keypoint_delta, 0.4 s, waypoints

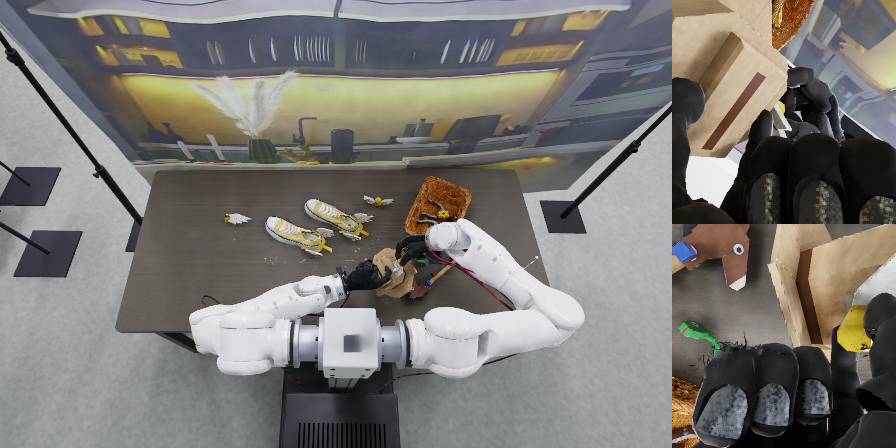R 234 1162 473, -72 47 -51, -5 -77 -64, 17, tips 10 -144 199, 7 -165 192, 2 -128 109, 15 -127 98, 24 -125 89. L 163 1175 444, 53 75 39, 72 -65 25, 40, tips -22 133 195, -11 178 190, -18 123 105, -6 123 92, 0 126 80. Camera 1347, 1 88 47, 100 -2 0

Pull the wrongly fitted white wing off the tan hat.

R502498502499489488502516508t499500500i500500500l500500500 L500501501469525492527474511t500501500i500500500r500500500l500500500
